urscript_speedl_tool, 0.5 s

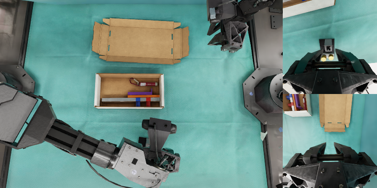R 239 574 302, -33 95 0, 2 0 100, 31. L 44 646 -62, 3 99 15, 99 -1 -16, 50. Camera 684, 2 98 20, 100 -2 0

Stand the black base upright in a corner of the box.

speedl(in_tool([0.000, 0.000, 0.000, 0.00, 0.00, 0.00]), a=5) # right
rq_move(147) # right
speedl(in_tool([0.001, 0.000, 0.002, 0.00, -0.01, -0.01]), a=5) # left
rq_move(84) # left
